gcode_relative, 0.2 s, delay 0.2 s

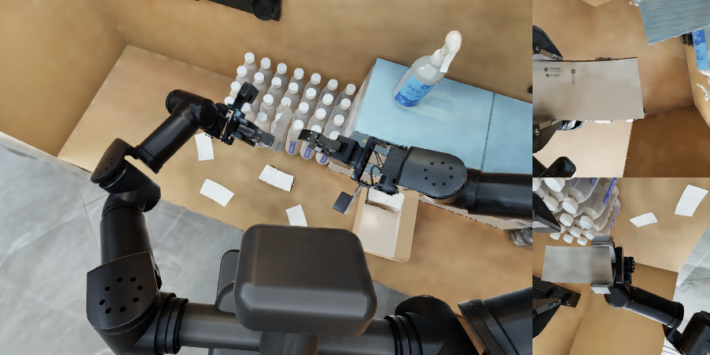R 390 -41 360, 44 84 -32, -13 41 91, 72. L 386 35 322, -44 -84 33, -12 41 90, 59. Camera 111 37 962, 28 2 -96, 8 -100 0

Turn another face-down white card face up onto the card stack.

T1 G91 G1 X0.0 Y0.0 Z0.0 A0.0 B0.0 C0.0 S72.8
T2 G91 G1 X-17.1 Y-15.8 Z-32.7 A8.1 B-5.1 C-3.9 S53.8
